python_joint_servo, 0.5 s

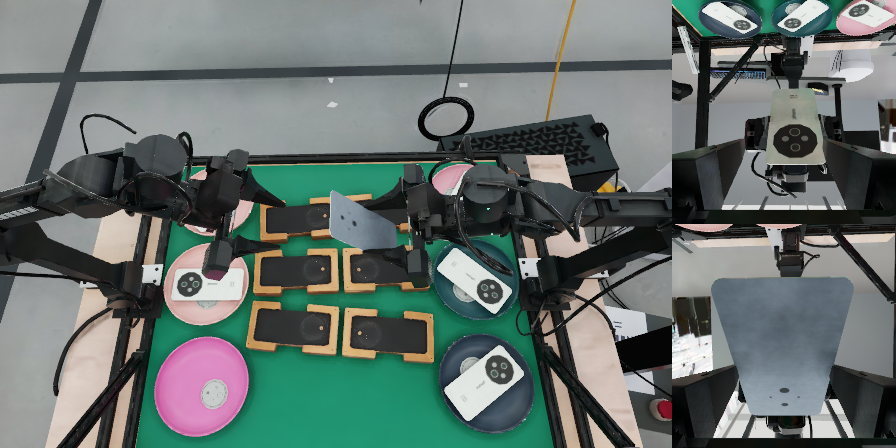R joints -1 72 73 -18 2 2, 6 -51 371, 4 95 -30, -100 4 1, 73. L joints 3 73 91 -45 6 4, 0 94 406, -6 -89 -45, 100 -7 2, 65. Camera -274 -6 989, 42 1 -91, -1 -100 -2
right.servo_j([-0.009, 1.262, 1.272, -0.315, 0.026, 0.030])
right.gripper.move(0.073)
left.servo_j([0.054, 1.267, 1.587, -0.788, 0.099, 0.069])
left.gripper.move(0.065)

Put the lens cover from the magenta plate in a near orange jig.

right.servo_j([-0.014, 1.264, 1.266, -0.300, 0.023, 0.034])
right.gripper.move(0.033)
left.servo_j([0.044, 1.272, 1.571, -0.773, 0.095, 0.065])
